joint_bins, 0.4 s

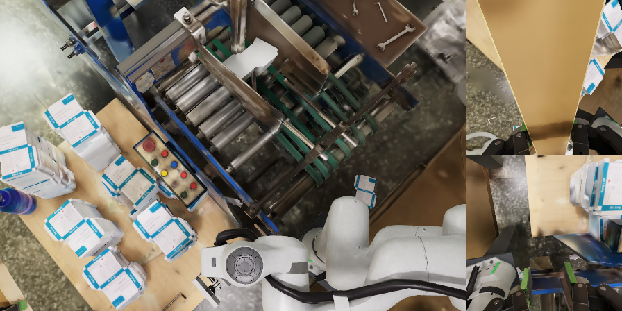R joints 33 -49 14 -150 7 104 -47, 207 -72 360, 7 -2 -100, 100 -1 7, 46. L joints 11 12 10 -93 -25 89 66, 559 402 364, -10 -45 -89, -63 -67 40, 47. Camera 202 -57 1468, 17 -20 -97, -75 -66 0

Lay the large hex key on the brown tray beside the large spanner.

126 206 157 137 134 194 152 134 102 154 127 119 167 166 50 19
